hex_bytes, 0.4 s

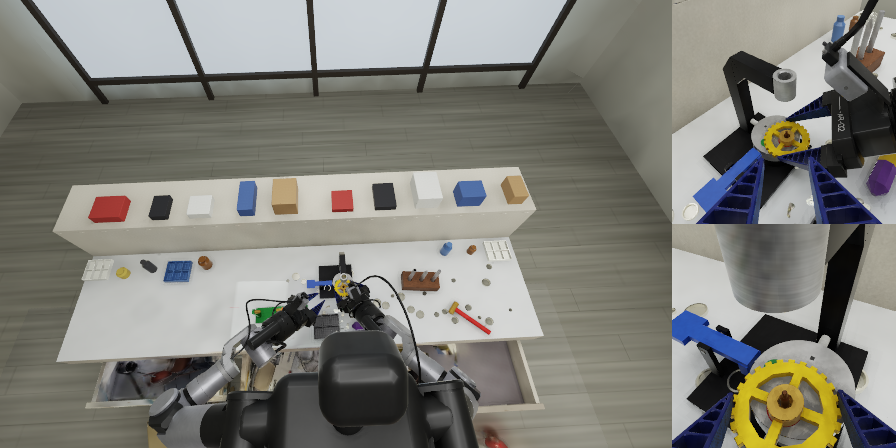R 26 1254 410, -51 42 75, 83 0 56, 75. L -63 1128 328, 67 37 64, 69 0 -72, 35. Camera 1317, 0 87 49, 100 0 0

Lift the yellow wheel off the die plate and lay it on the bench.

98B80672B8017F3808A93800800800800800800AAB
